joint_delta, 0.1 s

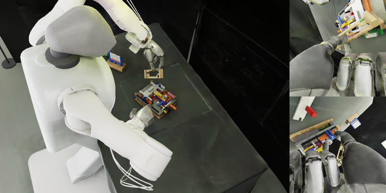R joints 89 -62 -53 129 -89 -55 -30, 290 -82 96, 16 69 -71, -97 25 3, 28, tips -49 -77 198, -46 -113 198, -27 -77 97, -8 -80 92, 11 -86 81. L joints 138 -9 -73 102 10 -5 1, 441 41 190, -30 -53 -79, 84 25 -48, 2, tips -41 87 189, -43 97 188, -27 78 98, -5 79 94, 13 85 84. Camera -59 -776 1223, 29 53 -80, 89 -46 1

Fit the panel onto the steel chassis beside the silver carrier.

R246461687455306524398501r500500500 L506519478513388459576498t500500500i500500500
